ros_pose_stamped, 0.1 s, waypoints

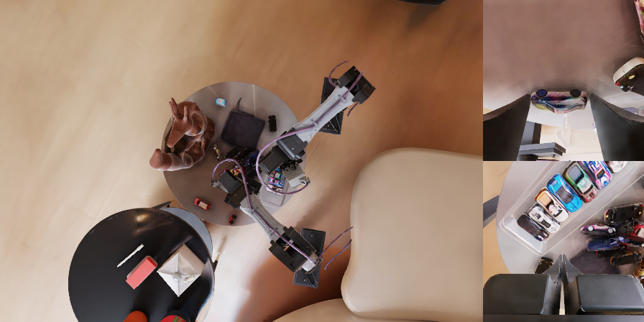R 184 -66 122, -14 22 -97, 80 60 2, 0. L 263 109 13, -2 0 -100, -31 -95 0, 75. Camera 300 26 1290, 2 -4 -100, -99 -16 -1
right_pose: {position: {x: 0.1841, y: -0.0660, z: 0.1220}, orientation: {x: -0.441, y: -0.888, z: -0.068, w: 0.112}}
right_gripper: {position: 0.0000}
left_pose: {position: {x: 0.2625, y: 0.1086, z: 0.0125}, orientation: {x: -0.987, y: 0.158, z: 0.009, w: 0.000}}
left_gripper: {position: 0.0755}

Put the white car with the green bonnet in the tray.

right_pose: {position: {x: 0.1839, y: -0.0660, z: 0.1219}, orientation: {x: -0.436, y: -0.891, z: -0.070, w: 0.108}}
left_pose: {position: {x: 0.2625, y: 0.1086, z: 0.0105}, orientation: {x: -0.987, y: 0.158, z: 0.012, w: 0.002}}
left_gripper: {position: 0.0240}
